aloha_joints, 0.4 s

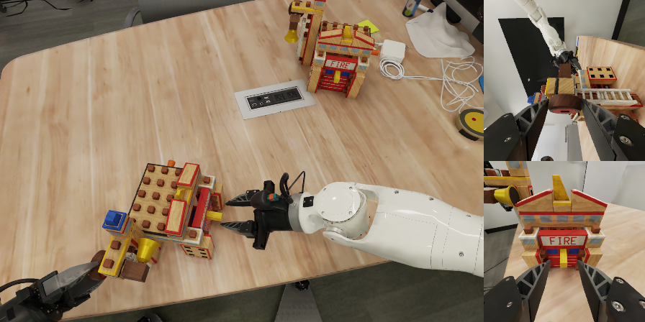R joints -24 -24 -11 -105 59 -2 16, 410 -80 102, 36 79 -50, 91 -42 0, 42. L joints 11 -13 42 -94 50 -26 64, 344 180 176, 35 -94 1, 1 -1 -100, 51. Camera 171 -46 744, 50 -12 -86, -24 -97 0
[0.193, -0.233, 0.731, -1.633, 0.872, -0.457, 1.109, 0.57, -0.418, -0.424, -0.195, -1.831, 1.024, -0.034, 0.282, 0.47]

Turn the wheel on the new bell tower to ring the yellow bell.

[0.204, -0.244, 0.725, -1.621, 0.875, -0.440, 1.126, 0.18, -0.418, -0.424, -0.195, -1.831, 1.024, -0.034, 0.282, 0.47]
